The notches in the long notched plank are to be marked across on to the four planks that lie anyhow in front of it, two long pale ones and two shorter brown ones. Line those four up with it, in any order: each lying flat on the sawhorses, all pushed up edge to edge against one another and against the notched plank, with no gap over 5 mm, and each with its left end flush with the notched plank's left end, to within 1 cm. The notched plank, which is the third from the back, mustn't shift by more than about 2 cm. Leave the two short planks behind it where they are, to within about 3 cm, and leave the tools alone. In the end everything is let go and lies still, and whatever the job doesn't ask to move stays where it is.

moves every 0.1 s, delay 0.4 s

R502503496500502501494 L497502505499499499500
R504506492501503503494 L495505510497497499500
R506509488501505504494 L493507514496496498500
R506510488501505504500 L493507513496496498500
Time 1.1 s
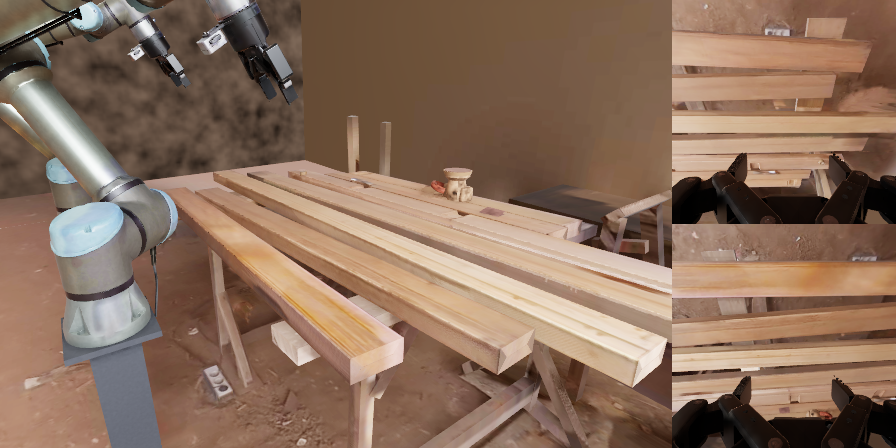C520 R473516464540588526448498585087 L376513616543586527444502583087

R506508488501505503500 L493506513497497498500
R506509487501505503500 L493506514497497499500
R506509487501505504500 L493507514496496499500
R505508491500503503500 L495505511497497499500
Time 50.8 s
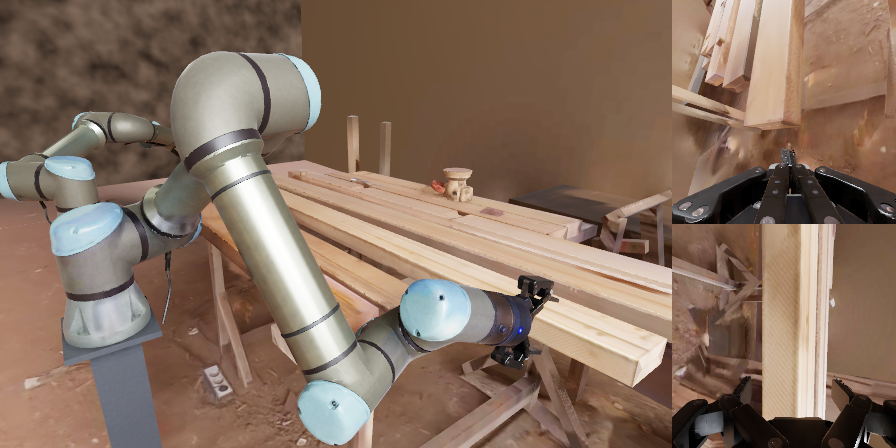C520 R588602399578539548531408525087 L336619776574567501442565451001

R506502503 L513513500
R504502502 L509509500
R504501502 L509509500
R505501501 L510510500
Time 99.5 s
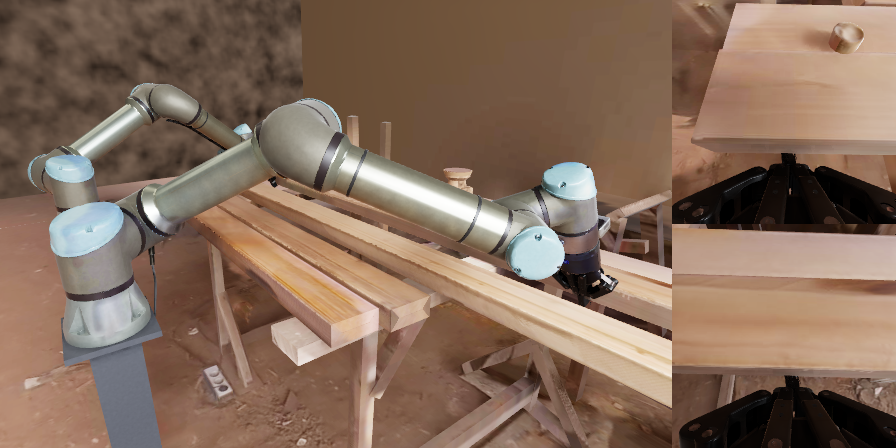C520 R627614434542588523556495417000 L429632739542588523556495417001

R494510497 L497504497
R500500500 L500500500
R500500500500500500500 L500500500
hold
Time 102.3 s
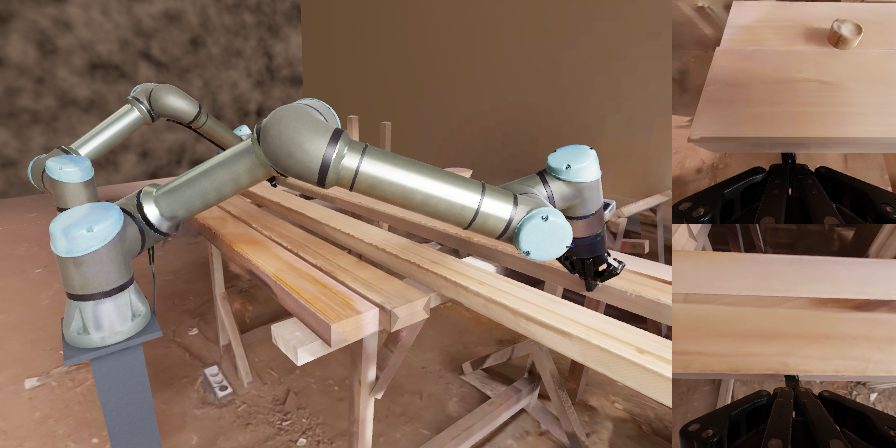C520 R630606437544587523556493418001 L429633738542588523555495417001

R499504499
R497504498 L499501499
R496504497 L498501498
R493504496 L496499497
R493500494 L496496498
R492498494 L494489498
R493498495 L493485498
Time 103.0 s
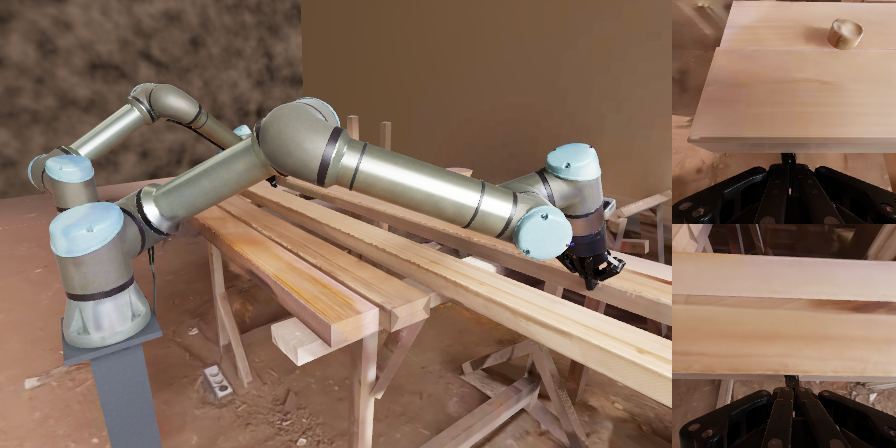C520 R630606437544587523556493418001 L429633738542588523555495417001

R494497496 L492482497
R495497496 L493482497
R494497496 L492483496
R494497496 L492483496
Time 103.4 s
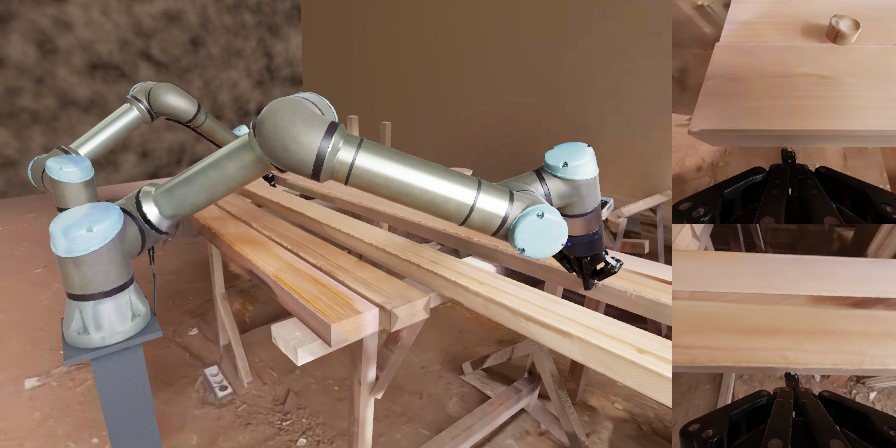C520 R628604435544587523556493418001 L427631737542588523555495417001

R493497496 L492483496
R494496496 L493484497
R494498497 L493485498
R494498497 L494487498
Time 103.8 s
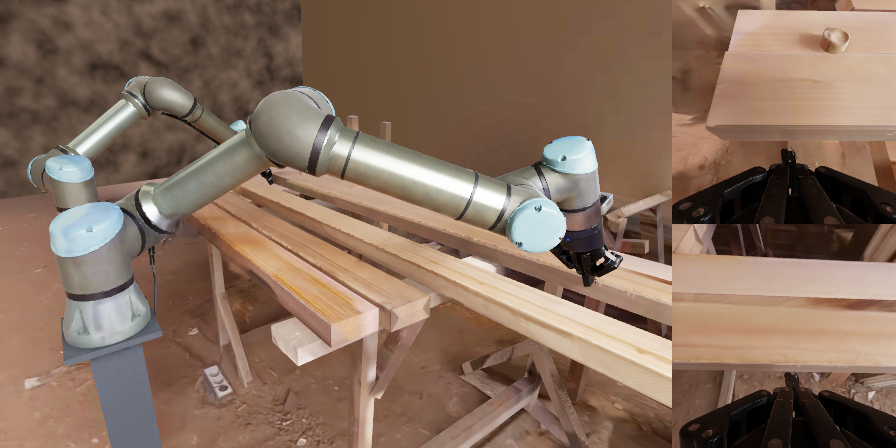C520 R627602435544587523556493418001 L425627735542588523555495417001

R494499497 L494487498
R495500497 L495490498
R496501497 L495490499
R496501497 L496491499
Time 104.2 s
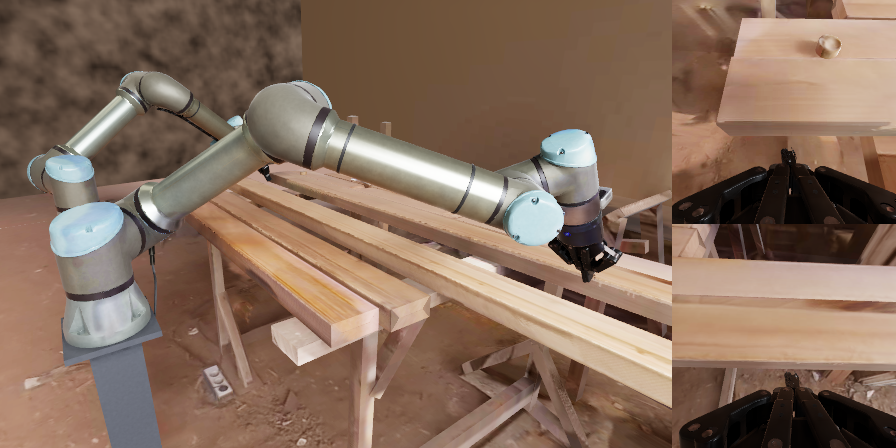C520 R625599434544586523556493418001 L423622734542588523555495417001

R496501497 L496490499
R496501497 L496492499
R496502497 L496492499
R496502497 L496493499
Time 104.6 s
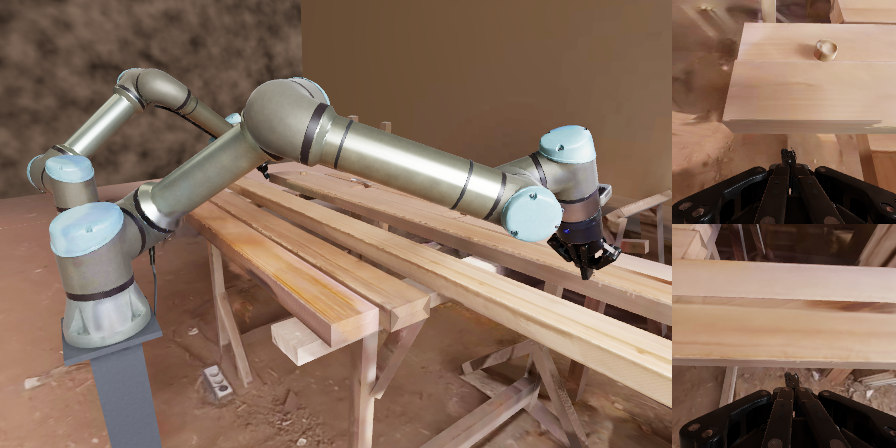C520 R625597434544586523556493418001 L421619734542588523555495417001

R496502498 L497493499
R496502498 L497494499
R496502498 L498494499
R496503498 L497494499
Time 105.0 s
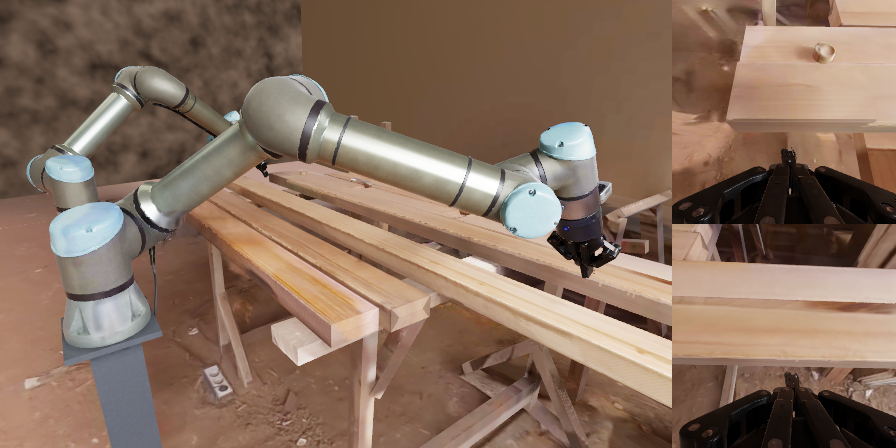C520 R624596433544586523556493418001 L420617733542588523555495417001

R496503498 L497494500
R497503498 L497495500
R497503497 L498495500
R497503497 L498495500
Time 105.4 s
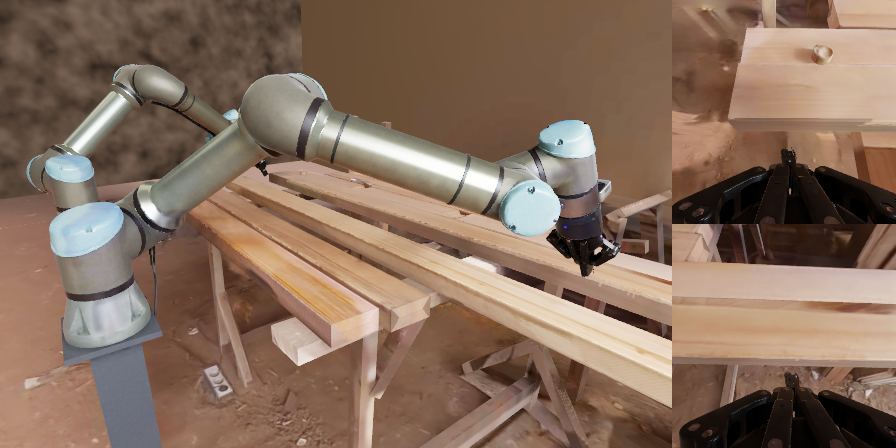C520 R623595433544586523556493418001 L420615732542588523555495417001

R497503498 L498495500
R497503498 L498495500
R497504498 L498495499
R497503498 L498495499
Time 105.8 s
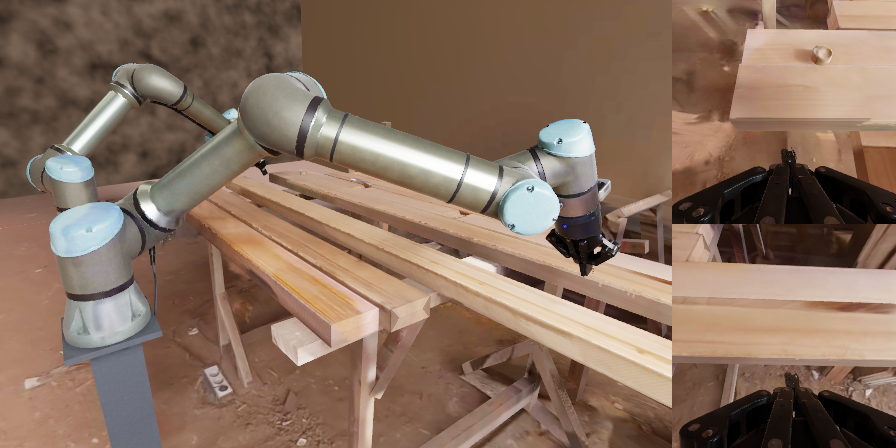C520 R623595433544587523556493418001 L419614732542588523555495417001

R497503498 L497495499
R497503498 L498495500
R497503498 L498495500
R497504498 L498496500
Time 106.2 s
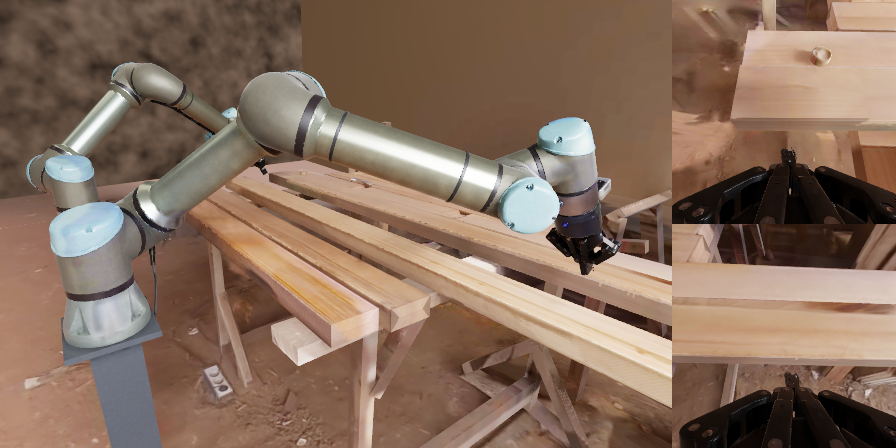C520 R623594433544586523556493418001 L419614732542588523555495417001

R497504498 L499496501
R497505498 L499498501
R498504498 L499498501
R498504498
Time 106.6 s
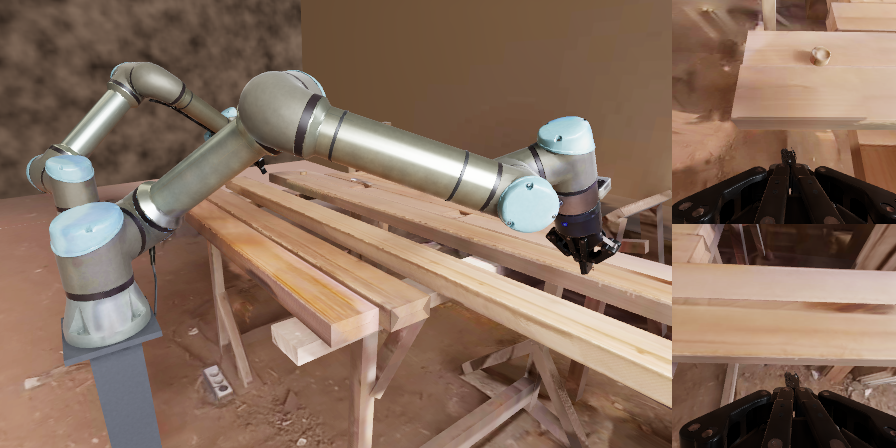C520 R623594433544586523556493418001 L418613732542588523555495417001

R498504498
R498504498
R498504498
R498504498
R498504498
R498504499
R499503500
R499502500
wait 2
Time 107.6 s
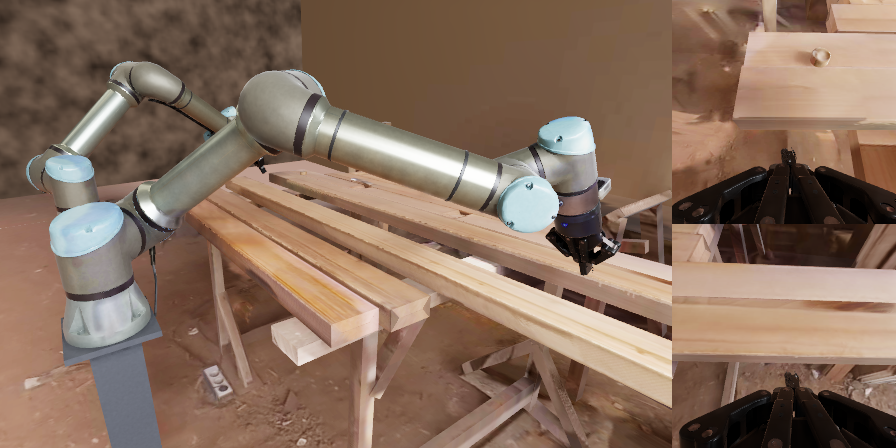C520 R622594432544587523556494418001 L418612732542588523555495417001

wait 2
L495499497
L479496491
L457493480
L437490469
L425489458
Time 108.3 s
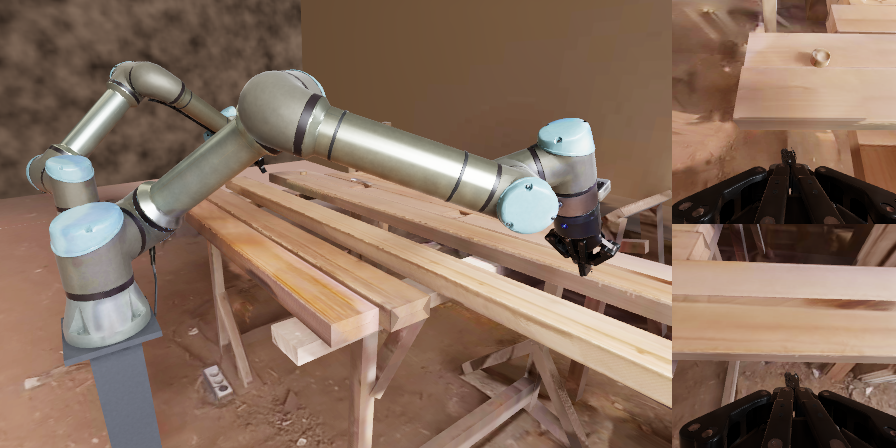C520 R622595432544587523556494418001 L418612732542588523555495417001

L420489450500501500500
L422491446
L431494446
L445496454
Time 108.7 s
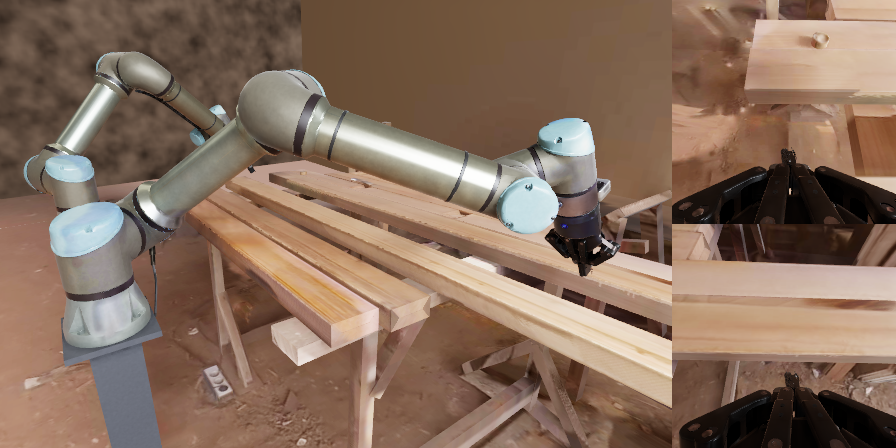C520 R622595432544587523556494418001 L398609722542588523555495417001

L465498469
L484500486
L496500496
hold
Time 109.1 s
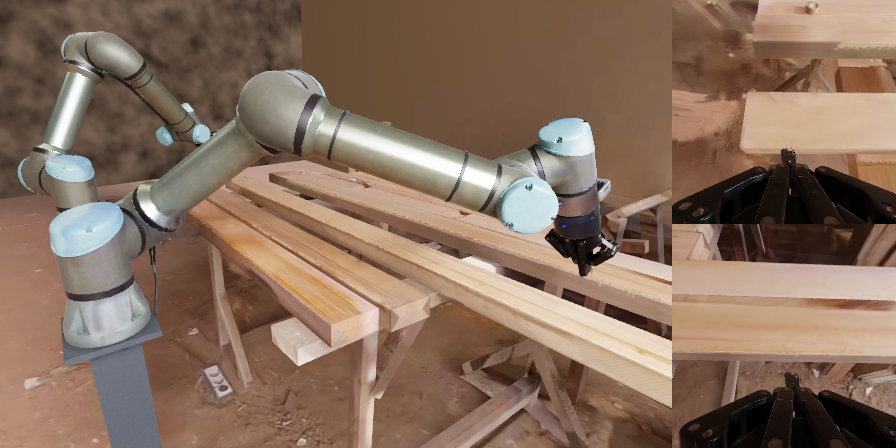C520 R622595432544587523556494418001 L375607706542588523555495416001

hold
hold
R498500498
R490498493
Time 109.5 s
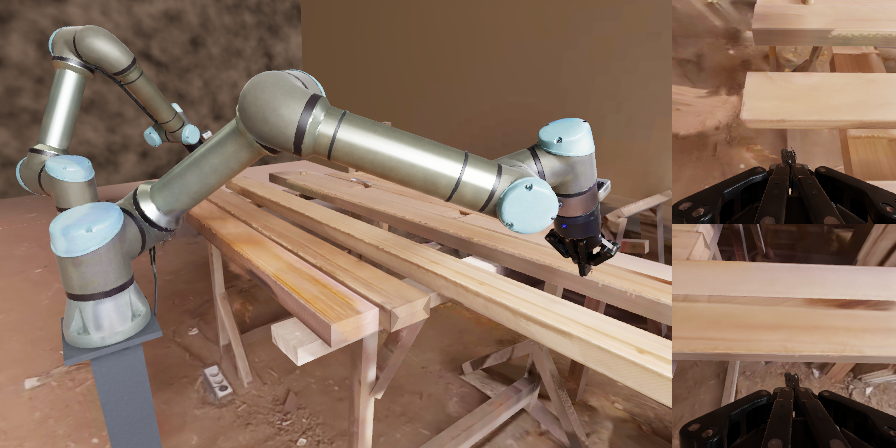C520 R622595432544587523556494418001 L368606700542588523555495416001

R479494485
R467488479
R456487475500500500500
R445487473
R435489473500501501500
R428490476
R424492480
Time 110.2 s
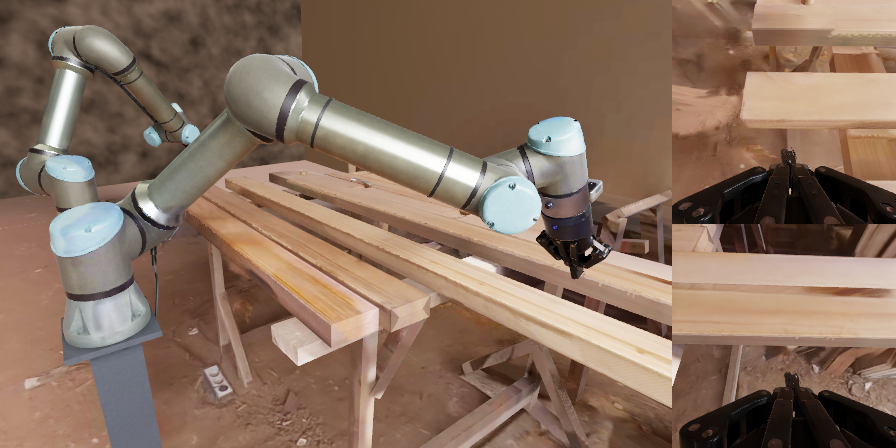C520 R611593426543587523556494417001 L368606700542588523555495416001

R423495485
R425498489500501500500
R431500494
R441501497
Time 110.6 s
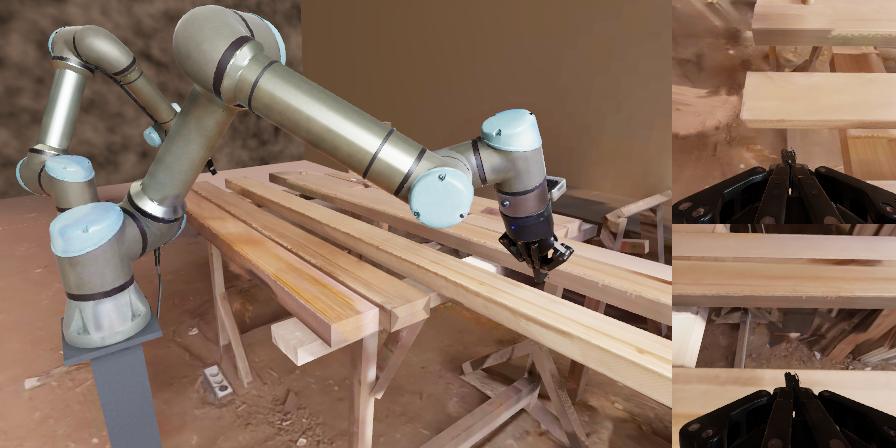C520 R590591418542588523555495417001 L368606700542588523555495416001

R454502500
R471501500
R487500500
R498499499
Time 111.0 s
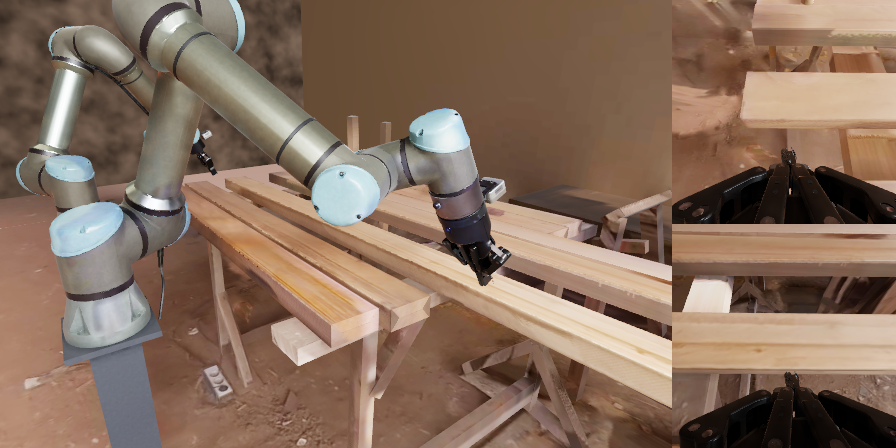C520 R560591415542588523555495416001 L368606700542588523555495416001

R500498500
R501498500
hold
hold
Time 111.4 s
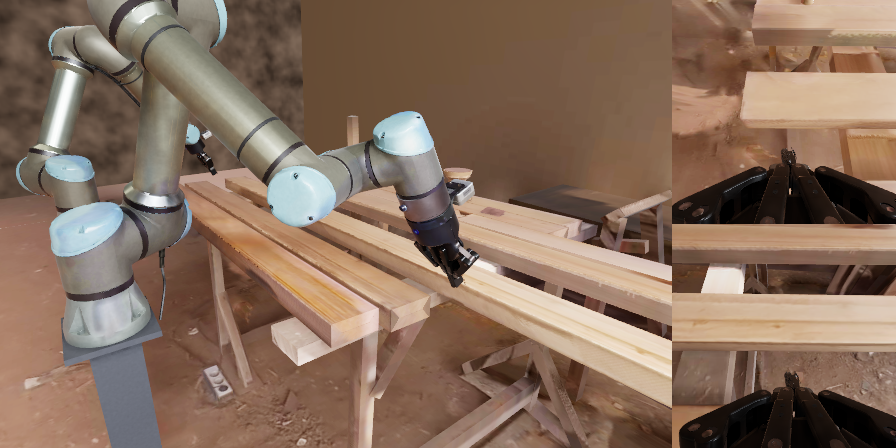C520 R553591415542588523555495416001 L368606700542588523555495416001

hold
R503504501 L503506502
R505510503 L505511503
R507515504 L507514505
R507517504 L507514504
R508516503 L507514505
R508516504 L507514504
R508516504 L507514505
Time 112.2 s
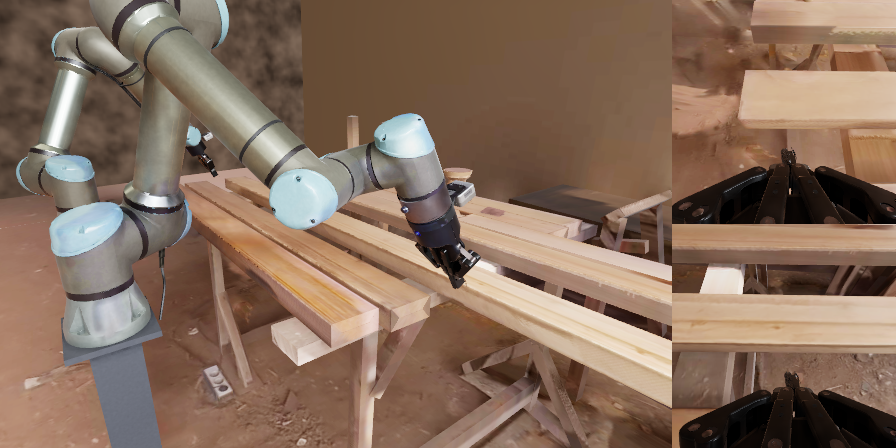C520 R554593416543588523555495416001 L369610700542588522555495416001

R505512503 L506510503
R505512502 L506510504
R505513503 L506510504
R507517504 L507514504
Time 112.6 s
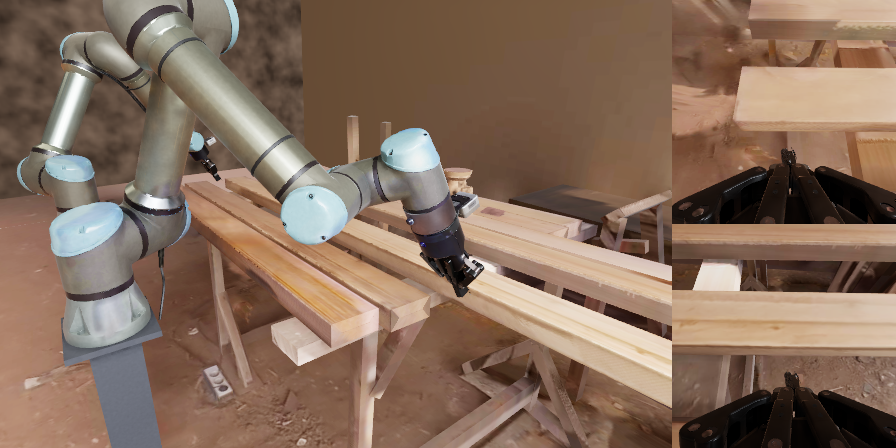C520 R557598417543588523555495416001 L371614702542588522555495416001

R507517504 L507514504
R508516503 L507514504
R507516504 L507514505
R507516504 L507514505
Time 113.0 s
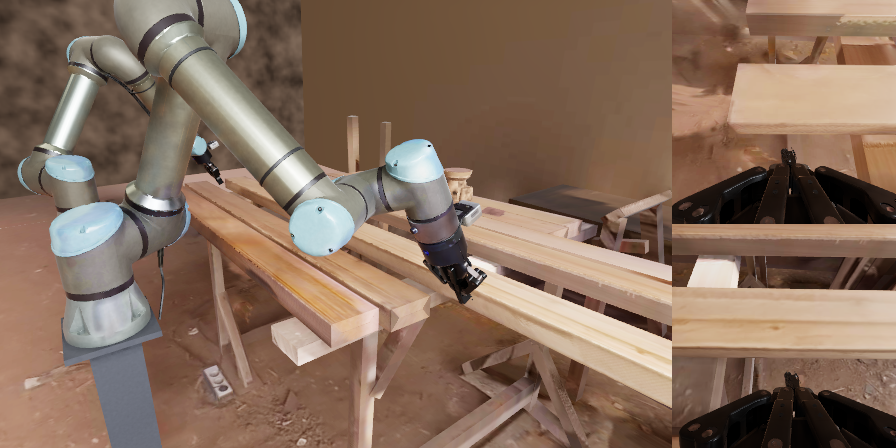C520 R559603419543588523555495416001 L374619703542588522555495416001

R505513503 L505510504
R505513503 L505510503
R506513503 L506511503
R507516504 L508514504
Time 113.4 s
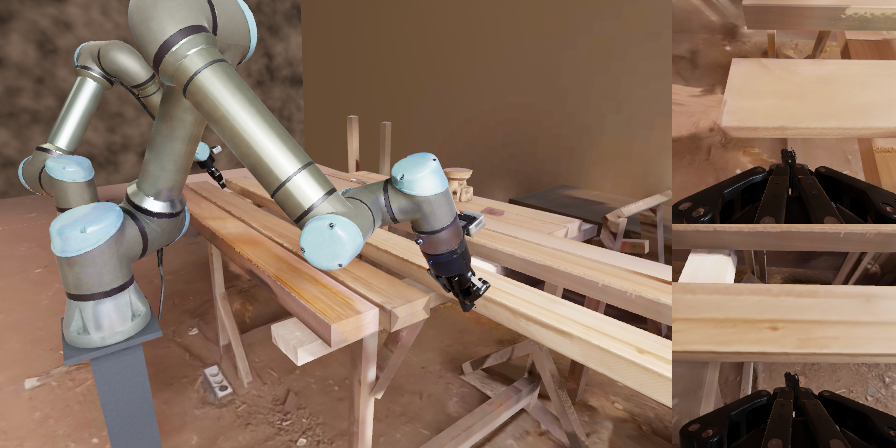C520 R561607420543588523555495416001 L376624704542588522555495416001

R507516503 L508514505
R507517504 L507514505
R507517504 L507514505
R507517504 L507514504
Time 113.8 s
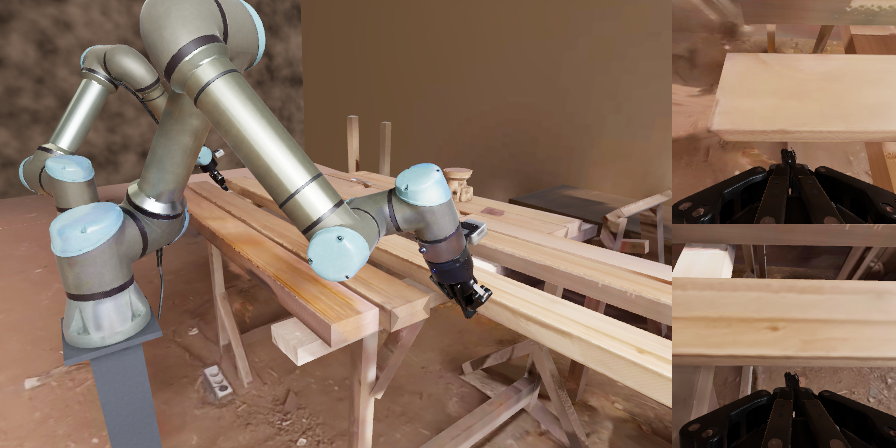C520 R564612421543588523555495416001 L378629705542588522555495416001

R505512503 L505510503
R504506502 L504504503
R503501502 L503499503
R503501502 L504498503
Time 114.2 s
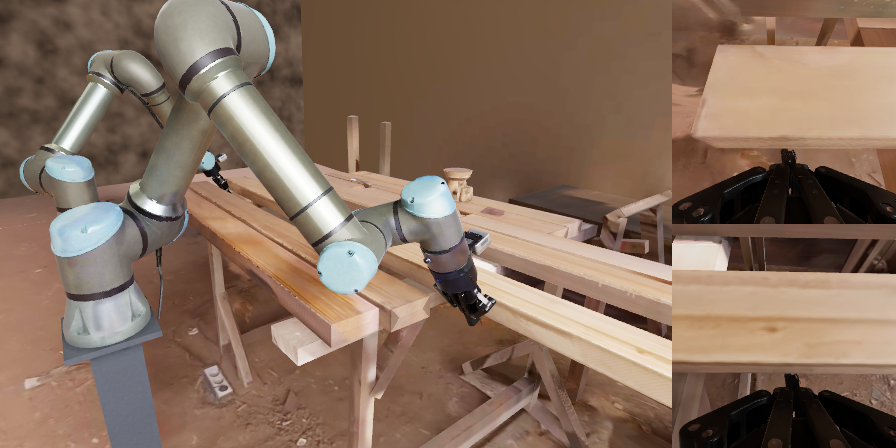C520 R566617422543588523555495416001 L381633707542588522555495416001

R503501503 L503499503
R503501503 L504498503
R503500503 L504498503
R505500504 L505498503
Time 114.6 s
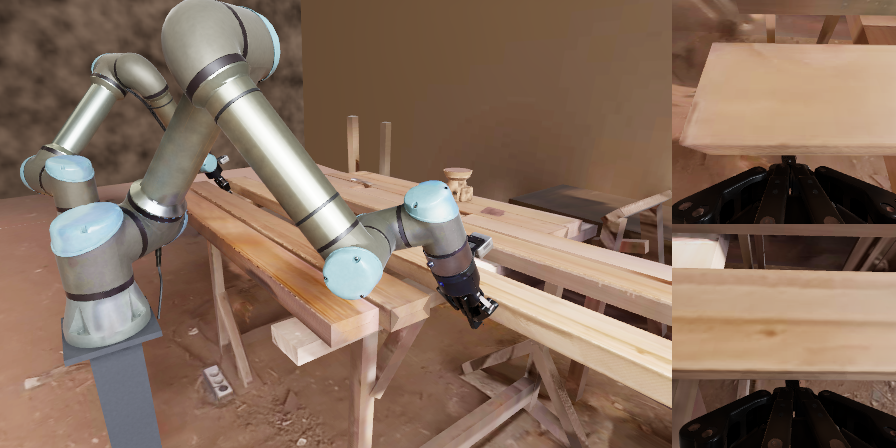C520 R568618423543588522555495416001 L382635708542588523555495416001

R506500505 L506498504
R508500506 L507498505
R509500506 L508498505
R510500507 L509498505
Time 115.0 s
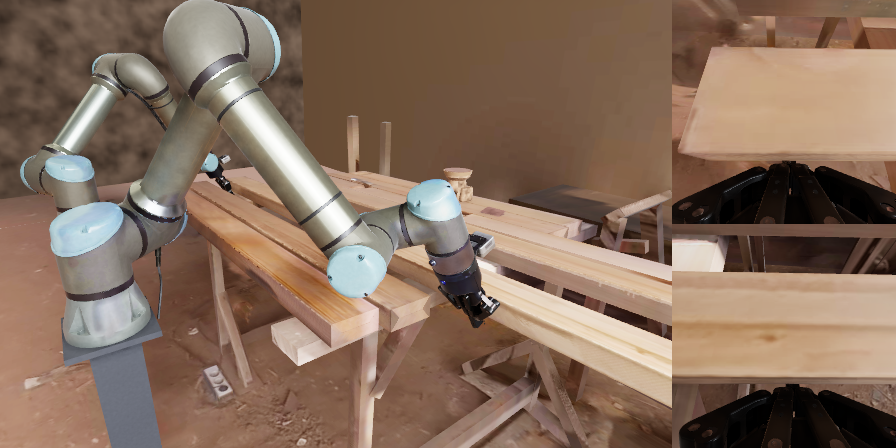C520 R568618424542588522554495416001 L383635708542588522555495416001

R510500507 L509497505
R509500507 L509498506
R510499507 L509497506
R509499507 L509498506
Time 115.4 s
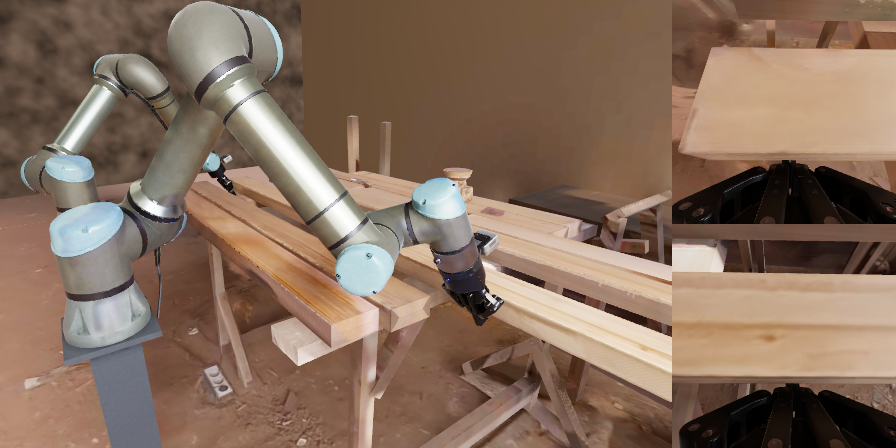C520 R571618425542588522555495416001 L386634710542588522555495416001

R510500507 L508498505
R509500506 L509498505
R510500506 L509498505
R509499506 L509497506
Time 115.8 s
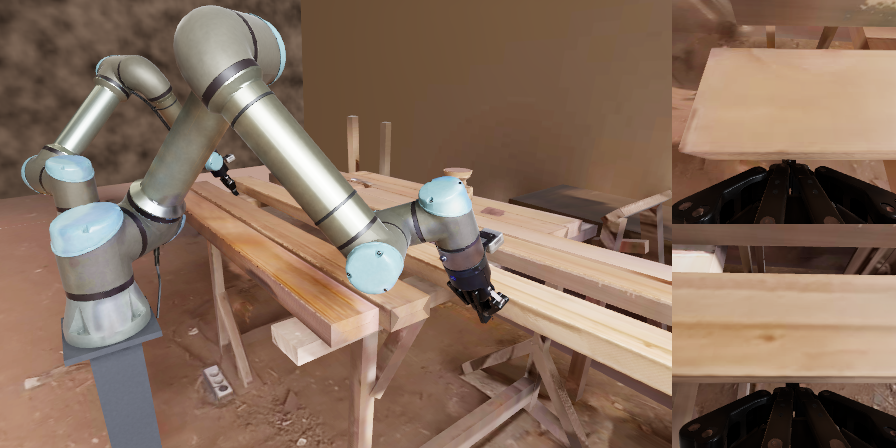C520 R574618427542588522555495416001 L388634711542588522555495416001

R510499507 L509497506
R510499507 L509497506
R510500507 L509498505
R510500507 L508498505
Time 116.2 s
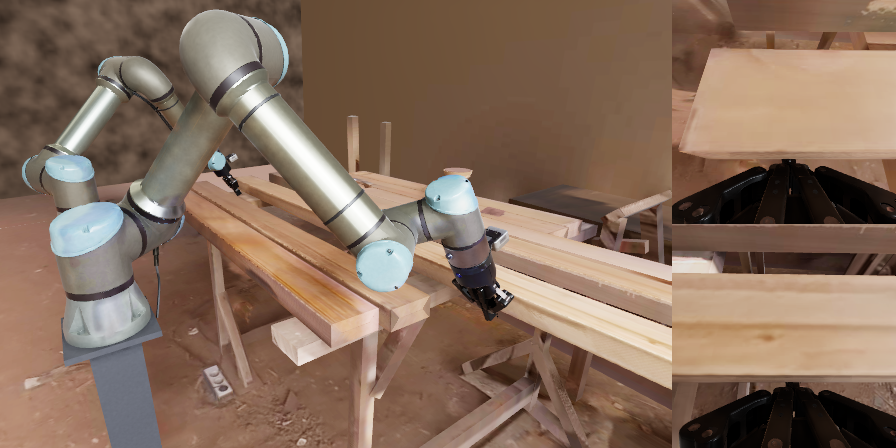C520 R577618429542588522555495416001 L391634713542588522555495416001

R509500507 L508498505
R510499507 L509497506
R509499507 L509497506
R510500507 L509498506
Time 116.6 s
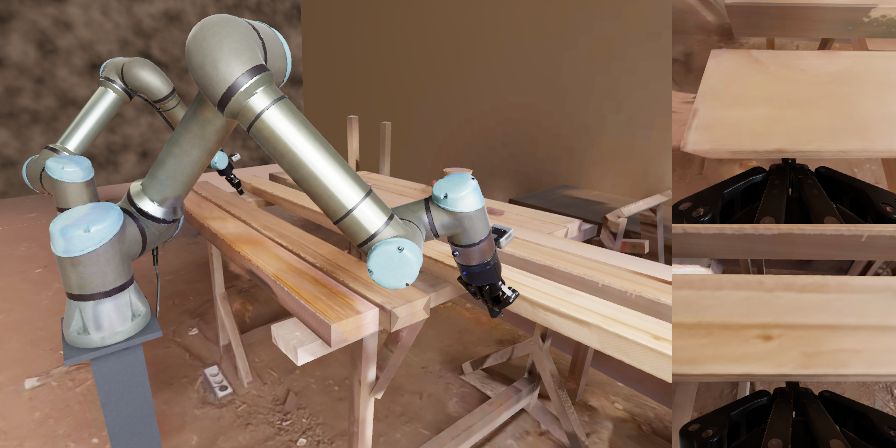C520 R580617431542588522555495416001 L394634714542588522555495416001

R509500507 L509498505
R510500507 L509498505
R509499507 L509497505
R510499507 L509498506
